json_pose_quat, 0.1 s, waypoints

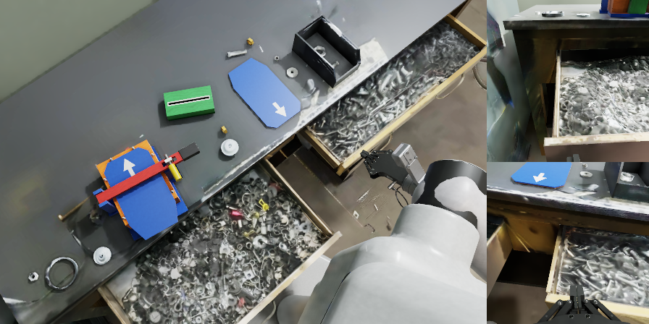R 77 -455 -36, 85 -27 -46, -26 -96 8, 0. L 191 307 -112, 85 -30 -42, -34 -94 0, 0. Camera 193 22 965, 16 -28 -95, -87 -49 0
{"right": {"position": [0.077, -0.455, -0.036], "rotation": [0.102, 0.848, -0.091, 0.512], "gripper": 0.000}, "left": {"position": [0.191, 0.307, -0.112], "rotation": [0.092, 0.832, -0.144, 0.528], "gripper": 0.000}}

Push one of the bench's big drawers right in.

{"right": {"position": [0.044, -0.445, -0.092], "rotation": [0.100, 0.844, -0.110, 0.515]}, "left": {"position": [0.211, 0.300, -0.117], "rotation": [0.091, 0.830, -0.142, 0.531]}}
